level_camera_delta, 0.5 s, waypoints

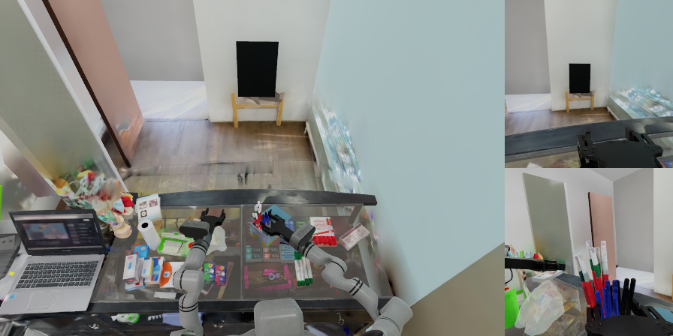R 63 969 599, -71 15 69, 70 6 71, 52. L -156 937 620, 14 29 95, 99 -2 -14, 62. Camera 1091, 0 73 68, 100 0 0

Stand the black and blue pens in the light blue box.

R500503500500500500464
